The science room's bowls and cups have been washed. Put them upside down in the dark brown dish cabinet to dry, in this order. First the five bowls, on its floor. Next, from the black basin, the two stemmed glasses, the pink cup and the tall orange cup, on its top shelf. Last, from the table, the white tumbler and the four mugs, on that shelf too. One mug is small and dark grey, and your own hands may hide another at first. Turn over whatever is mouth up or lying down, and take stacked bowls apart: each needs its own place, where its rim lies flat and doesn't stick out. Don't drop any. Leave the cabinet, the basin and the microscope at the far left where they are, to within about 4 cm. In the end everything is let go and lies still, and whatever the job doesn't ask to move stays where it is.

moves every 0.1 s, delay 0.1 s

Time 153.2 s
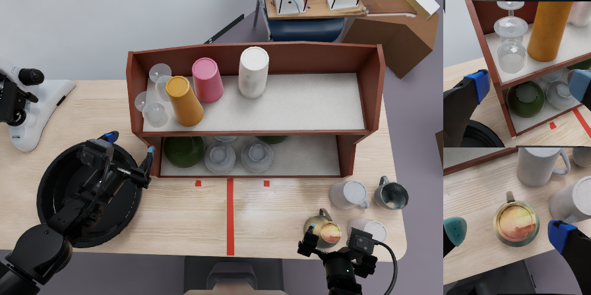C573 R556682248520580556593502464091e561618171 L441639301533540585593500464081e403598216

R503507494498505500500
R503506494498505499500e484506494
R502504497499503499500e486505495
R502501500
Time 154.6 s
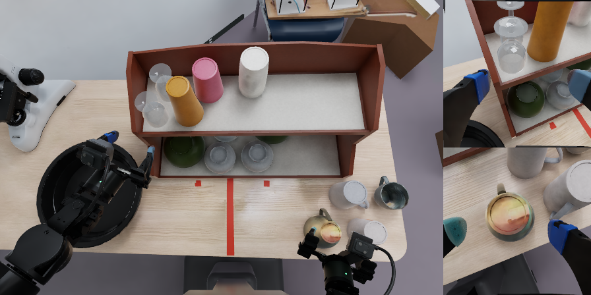C573 R557685245524582552591500459091e557621170 L441639301533540585593500464081e403598216

R504522508
R502520510
R501511507e493513504
R500508506e493510503
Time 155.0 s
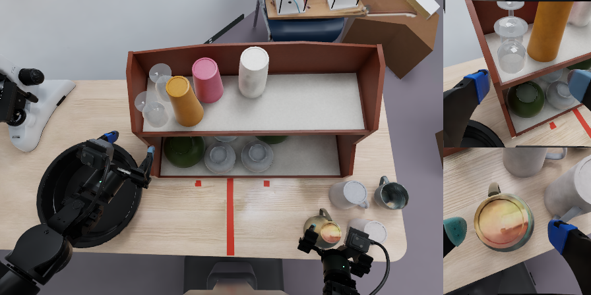C573 R558693248524582552591499459092e556627172 L441639301533540585593500464081e403598216

R501510504
R501507503500501501460
R500502502500500501460
R498500501500500501460
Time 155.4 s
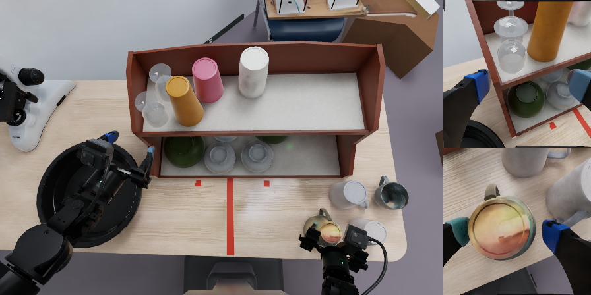C573 R559695249524582552591500459064e555629173 L441639301533540585593500464081e403598216

R499500500500500500460
R500500500500500500460
R500500501500500500460
R500494501
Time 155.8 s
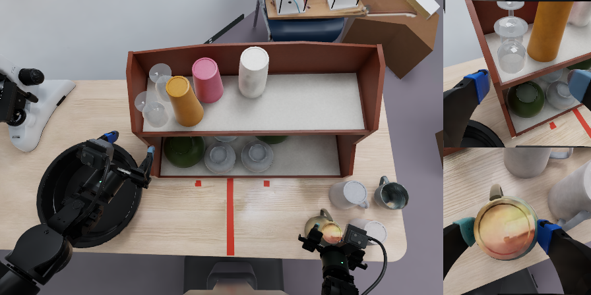C573 R559695249524582552591500459065e555629173 L441639301533540585593500464081e403598216

R500487501
R499484500
R502482501
R502489500
